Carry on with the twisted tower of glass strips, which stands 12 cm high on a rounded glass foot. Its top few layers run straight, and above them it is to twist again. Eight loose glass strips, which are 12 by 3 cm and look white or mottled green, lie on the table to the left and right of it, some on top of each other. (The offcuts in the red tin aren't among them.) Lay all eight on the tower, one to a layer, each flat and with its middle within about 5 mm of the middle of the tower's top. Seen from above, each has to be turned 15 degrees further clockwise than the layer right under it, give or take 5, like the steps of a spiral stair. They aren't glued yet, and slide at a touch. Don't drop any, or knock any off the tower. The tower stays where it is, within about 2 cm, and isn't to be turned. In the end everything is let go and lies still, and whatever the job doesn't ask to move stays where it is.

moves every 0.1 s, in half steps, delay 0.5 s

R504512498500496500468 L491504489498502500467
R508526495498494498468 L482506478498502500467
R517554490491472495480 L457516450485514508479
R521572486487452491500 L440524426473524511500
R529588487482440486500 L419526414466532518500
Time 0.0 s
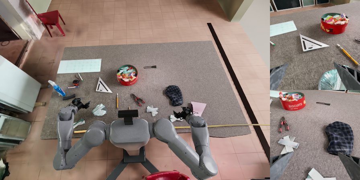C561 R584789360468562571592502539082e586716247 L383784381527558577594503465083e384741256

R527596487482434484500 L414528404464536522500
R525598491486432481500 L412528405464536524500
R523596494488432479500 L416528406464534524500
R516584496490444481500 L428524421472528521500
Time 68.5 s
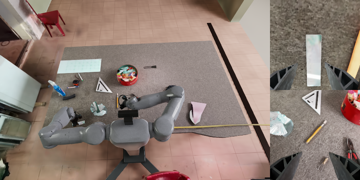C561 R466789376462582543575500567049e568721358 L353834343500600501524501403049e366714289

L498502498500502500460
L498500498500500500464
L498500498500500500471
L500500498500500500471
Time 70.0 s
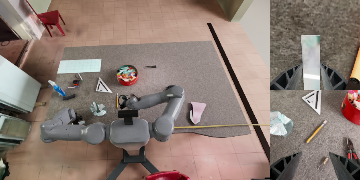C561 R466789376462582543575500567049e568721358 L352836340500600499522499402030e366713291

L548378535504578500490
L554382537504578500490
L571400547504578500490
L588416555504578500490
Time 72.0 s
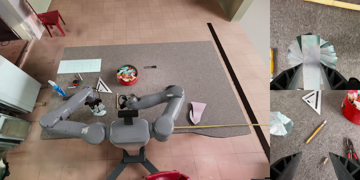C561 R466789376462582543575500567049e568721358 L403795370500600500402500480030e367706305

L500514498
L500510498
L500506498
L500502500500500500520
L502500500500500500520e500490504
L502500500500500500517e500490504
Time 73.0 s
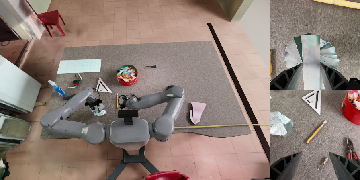C561 R466789376462582543575500567049e568721358 L403799369500600500402500480047e367706306

hold
hold
hold
hold
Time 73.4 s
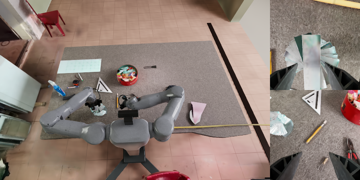C561 R466789376462582543575500567049e568721358 L402798369500600500402500480049e367705306

L498484500
L496466500
L455454491502472500500
L416452483502446500500
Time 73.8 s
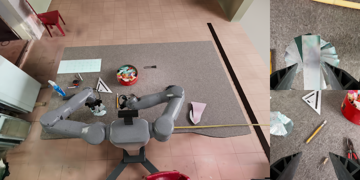C561 R466789376462582543575500567049e568721358 L403798369500600500402500480049e367705306

L385468476502424500500
L371482473502412500500
L383492472502422498500
L401494476502438498500
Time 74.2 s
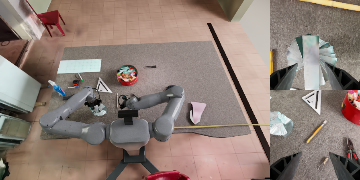C561 R466789376462582543575500567049e568721358 L400793368500600499403499474049e366707301

L434496483500466498500
L455496489500486500500
L479498494
L492500497
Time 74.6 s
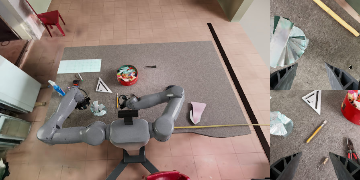C561 R466789376462582543575500567049e568721358 L376788363500600500431500428049e366713288

L496500498
hold
hold
hold
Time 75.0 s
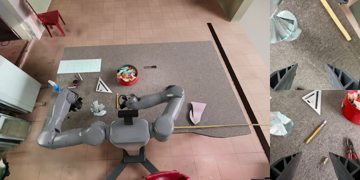C561 R466789376462582543575500567049e568721358 L367788361500600500443500418049e366716284

hold
hold
hold
hold
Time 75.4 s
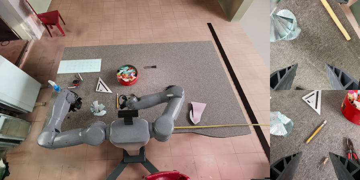C561 R466789376462582543575500567049e568721358 L367788361500600500443500418049e366716284

hold
hold
hold
hold
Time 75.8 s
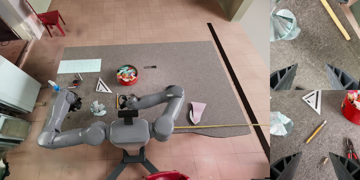C561 R466789376462582543575500567049e568721358 L366788361500600500443500418049e366716284

hold
hold
hold
hold
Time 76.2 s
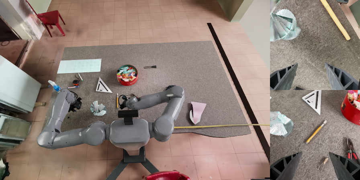C561 R466789376462582543575500567049e568721358 L366788361500600500443500418049e366716283

done
